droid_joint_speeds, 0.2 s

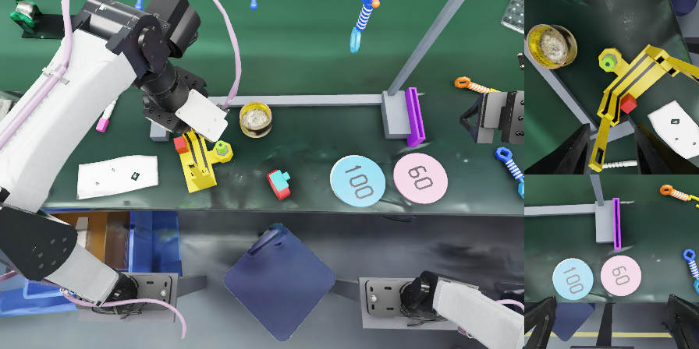R joints -13 76 90 -78 -7 -11, 281 -351 294, 45 3 -89, 0 -100 -3, 90. L joints -24 106 104 -82 4 96, 328 153 199, 6 -9 -99, -86 50 -10, 36. Camera 55 3 715, 30 2 -95, 2 -100 -2

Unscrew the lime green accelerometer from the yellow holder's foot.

[0.00, 0.00, 0.00, 0.00, 0.00, 0.00, 0.00, -0.22, 0.31, -0.24, 0.40, -0.12, 0.57, 0.60]
